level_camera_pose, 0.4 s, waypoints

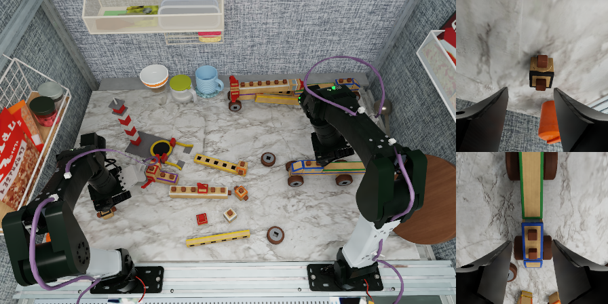R 276 723 440, 46 89 0, 0 0 -100, 49. L -395 795 331, -3 100 5, 44 6 -89, 54. Camera 859, -2 84 54, 100 2 0
R569681360546589500500500400049 L401699333497600505544506411054

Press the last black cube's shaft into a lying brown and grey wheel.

L403706330500600500543500410054
